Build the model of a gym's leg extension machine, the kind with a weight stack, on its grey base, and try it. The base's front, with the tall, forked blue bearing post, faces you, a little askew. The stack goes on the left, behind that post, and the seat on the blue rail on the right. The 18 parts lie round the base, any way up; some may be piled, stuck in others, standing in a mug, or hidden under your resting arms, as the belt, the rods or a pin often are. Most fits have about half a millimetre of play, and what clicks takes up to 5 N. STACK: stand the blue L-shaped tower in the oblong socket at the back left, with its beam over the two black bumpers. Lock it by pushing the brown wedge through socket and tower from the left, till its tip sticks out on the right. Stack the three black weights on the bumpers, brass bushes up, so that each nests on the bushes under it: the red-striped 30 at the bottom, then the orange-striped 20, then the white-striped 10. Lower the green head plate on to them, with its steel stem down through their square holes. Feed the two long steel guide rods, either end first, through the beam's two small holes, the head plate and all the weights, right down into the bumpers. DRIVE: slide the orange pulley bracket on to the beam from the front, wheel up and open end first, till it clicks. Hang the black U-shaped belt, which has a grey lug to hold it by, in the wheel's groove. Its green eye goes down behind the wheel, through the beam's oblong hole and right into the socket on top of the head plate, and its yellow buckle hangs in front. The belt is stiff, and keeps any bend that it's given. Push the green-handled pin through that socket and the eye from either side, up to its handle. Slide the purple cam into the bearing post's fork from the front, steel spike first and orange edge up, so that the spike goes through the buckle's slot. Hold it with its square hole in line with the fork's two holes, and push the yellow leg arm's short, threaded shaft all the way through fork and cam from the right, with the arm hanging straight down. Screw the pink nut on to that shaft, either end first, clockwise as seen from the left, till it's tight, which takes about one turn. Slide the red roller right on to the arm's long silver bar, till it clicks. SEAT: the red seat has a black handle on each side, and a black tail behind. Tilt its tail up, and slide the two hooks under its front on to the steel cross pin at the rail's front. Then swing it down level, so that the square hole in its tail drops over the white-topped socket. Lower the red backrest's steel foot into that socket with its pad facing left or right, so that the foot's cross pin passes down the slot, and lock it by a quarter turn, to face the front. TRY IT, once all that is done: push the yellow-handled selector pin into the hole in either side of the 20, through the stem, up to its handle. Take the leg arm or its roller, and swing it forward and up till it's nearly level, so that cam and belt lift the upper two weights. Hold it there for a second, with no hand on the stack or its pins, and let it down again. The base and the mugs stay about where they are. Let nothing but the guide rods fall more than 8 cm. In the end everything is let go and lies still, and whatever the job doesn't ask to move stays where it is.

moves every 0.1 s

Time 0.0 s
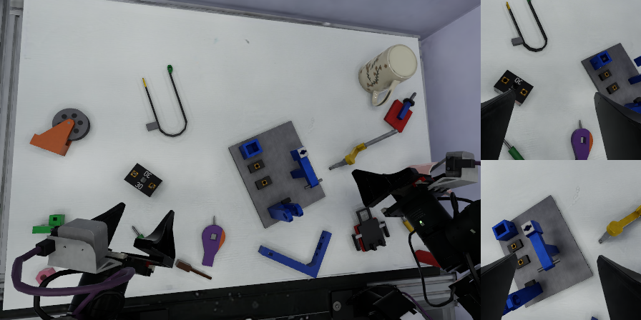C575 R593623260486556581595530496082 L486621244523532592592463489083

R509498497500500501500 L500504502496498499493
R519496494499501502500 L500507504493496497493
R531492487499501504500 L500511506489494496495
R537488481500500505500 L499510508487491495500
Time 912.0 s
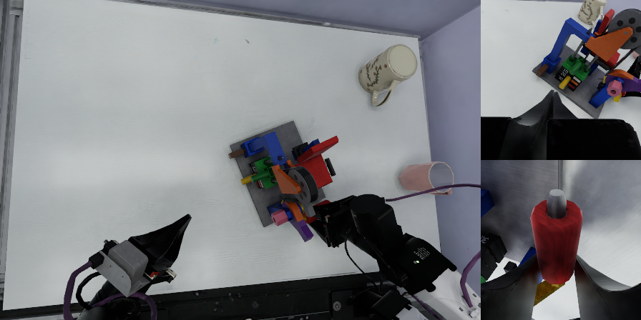C575 R580666236486593533536536414034 L503625240558500581576463446000

R495504510505500503500
R495504510505500502500
R496504509505500502500
R496504509504500502500
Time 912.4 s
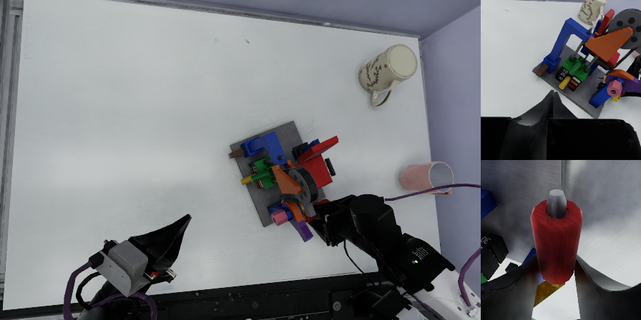C575 R580667237485593534536538415034 L503625240558500581576463446000

R496503507503500502500
R497502506
R498501503
R498500502
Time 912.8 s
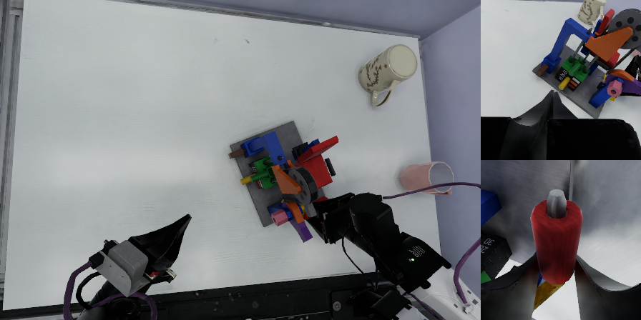C575 R579667239484592536536540415034 L503625240558500581576463446000

hold
hold
hold
R499499500500500501514
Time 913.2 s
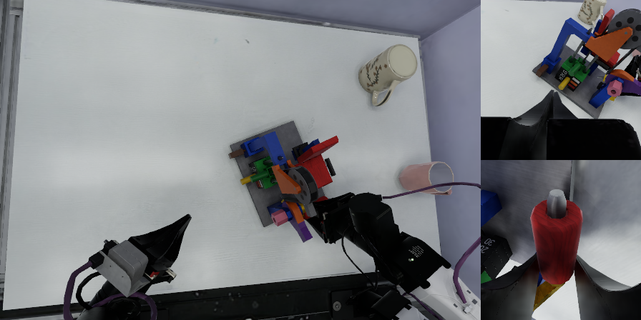C575 R579668239484592536536540415035 L503625240558500581576463446000

R499499500500501500506
R499500504502501501500
R497498512505502501494
R497500514505502501500
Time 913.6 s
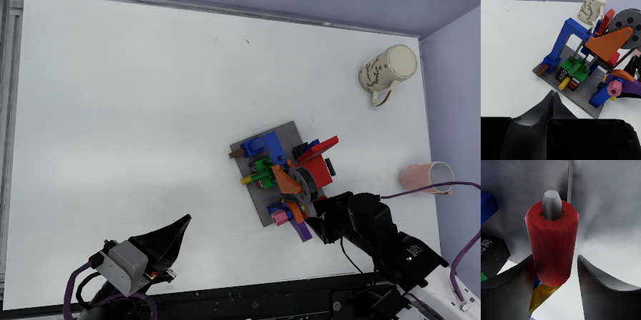C575 R579669239484592536536539415041 L503625240558500581576463446000

R496500518507502501500
R497498516507502501500
R496493518508502502500
R495490519509502503500
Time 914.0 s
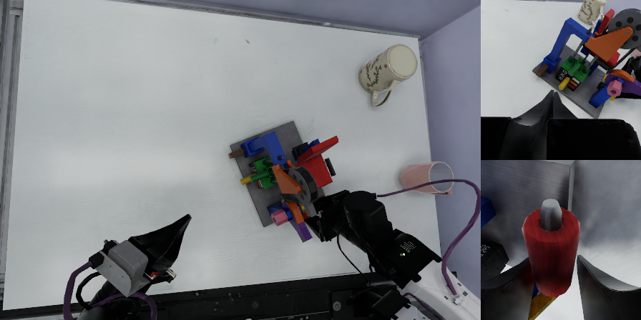C575 R578671240483592536536539415040 L503625240558500581576463446000

R494489520509502503500
R494488523511502503500
R493486525511502504500
R492485526512502504500
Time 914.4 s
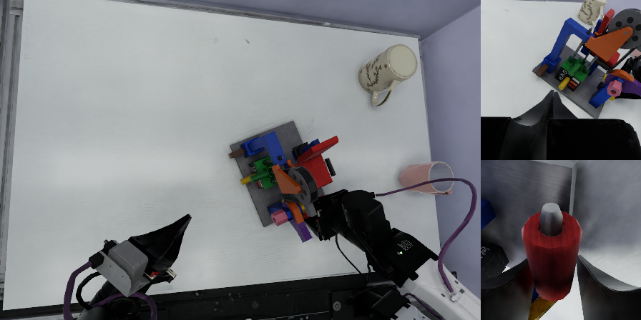C575 R578672240483592536536540415040 L503625240558500581576463446000

R493484526512502504500
R493483525512502504500
R494482525512502504500
R493481524512502504500
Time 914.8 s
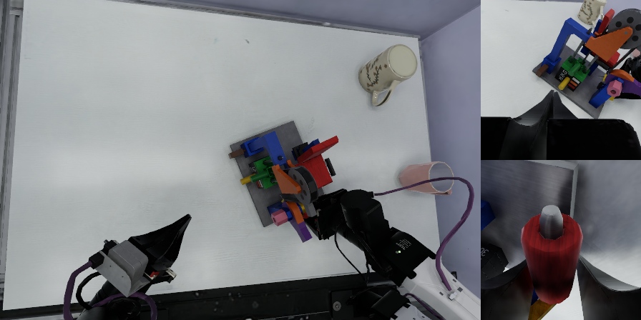C575 R578672240483592536536540416040 L503625240558500581576463446000

R494481524512503504500
R494482524512503504500
R494482523511503504500
R495483521510502503500
